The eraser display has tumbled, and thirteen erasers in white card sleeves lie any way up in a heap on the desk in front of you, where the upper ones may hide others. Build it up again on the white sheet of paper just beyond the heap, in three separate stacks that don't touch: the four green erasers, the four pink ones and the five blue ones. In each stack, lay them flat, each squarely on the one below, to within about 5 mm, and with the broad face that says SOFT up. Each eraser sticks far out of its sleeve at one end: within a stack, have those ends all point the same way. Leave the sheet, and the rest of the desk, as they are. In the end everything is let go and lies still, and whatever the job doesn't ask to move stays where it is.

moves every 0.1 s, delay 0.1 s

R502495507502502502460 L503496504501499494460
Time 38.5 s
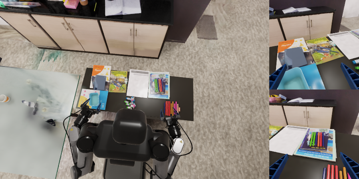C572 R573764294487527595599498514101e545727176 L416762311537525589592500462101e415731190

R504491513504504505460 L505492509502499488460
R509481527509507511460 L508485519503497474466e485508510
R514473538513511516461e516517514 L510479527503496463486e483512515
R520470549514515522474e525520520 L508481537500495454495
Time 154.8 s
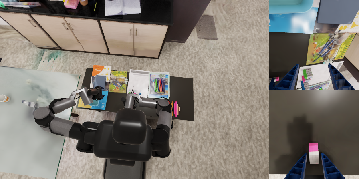C572 R493813303501600500600499495028e554731289 L430774335520591536486466593054e367689270

R499503499
hold
hold
hold
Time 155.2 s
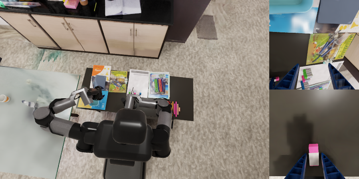C572 R493813303501600500600499495028e554732289 L430774335520591536486466593054e367689270

R500501500501500500481 L508498500499503496500
R500501500501500500481 L516496499499506492500
R500500499500499500489 L532491499499512483500
R500499499500500500493 L547487497498518475500
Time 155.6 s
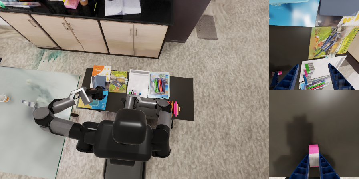C572 R493814303501600501600499495016e554732289 L436773334531589533491469595054e367689270

R500491500500500501493 L548487499499517474500
R500491501500500501494 L534490501500510481500
R500487504501500502490 L539489499499512478500
R501477507502498510490 L553485497501518471500
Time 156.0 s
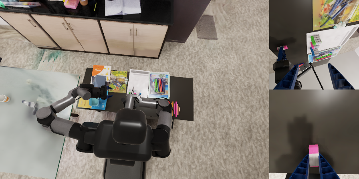C572 R493811302500600500600500496016e557731289 L453769332564575520503471596054e369697271

R501466513504497518490 L563482497501520465500e526583511
R504463518507497527504 L559483498501517466500e538581513
R504463520508496533500 L555483499501515468500
R508464521508497534500 L540488499501511477500
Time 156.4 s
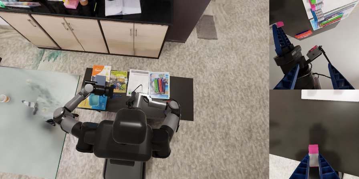C572 R492798307469595506595531503016e574726283 L476763329592538498516466593054e378724275

R508464522509498534490e552493451 L526491501501507485500
R509465522509499534490e537497454 L511496502501503494500
R509472519507499530504 L504497502
R509482517505501519500
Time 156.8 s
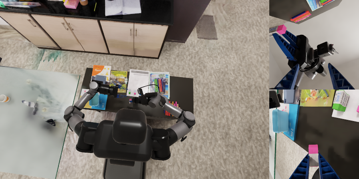C572 R494781315424563514565574518016e593725264 L486760329597521490517462591054e389734279

R507481516506501520500
R504483512505501517490
R506478516506502523490
R504470518509500529504
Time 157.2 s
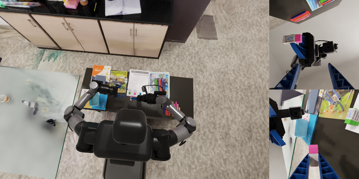C572 R495773320409538518542586527016e591731256 L486760329597521490517462591054e389734279

R507469522508501531500
R505478516506501522500
R503486512504502514490e479518499
R501493506502501506490e488510499
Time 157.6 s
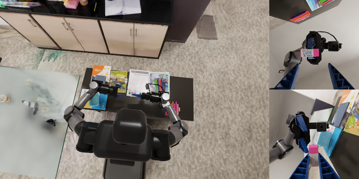C572 R497764326402507520514592536016e584742253 L486760329597521490517462591054e389734279

R501498503500501502504
hold
hold
R501500500500500500490
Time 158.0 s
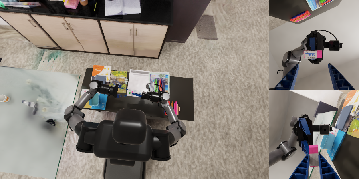C572 R497763327402504521511592537016e581744252 L486760329597521490517462591054e389734279

hold
hold
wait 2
L505502499
L510503498500500499500
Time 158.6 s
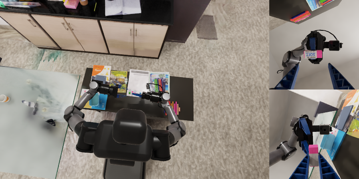C572 R497763327402504521511592537016e581744252 L486760330597521490517462591054e389735279

L518504496
L522505496501500499500
L520504496
L516503496
